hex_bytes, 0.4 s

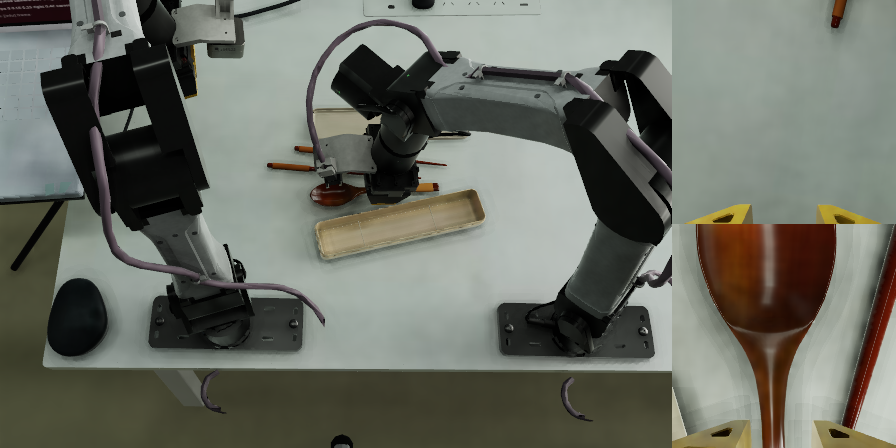R 64 826 383, -16 99 -2, -9 1 100, 20. L -180 692 463, 26 97 -4, 14 -8 -99, 21. Camera 851, 1 93 36, 100 -1 0

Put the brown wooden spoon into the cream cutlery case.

7FC7FB829800800800CC5800800800800800800C8D
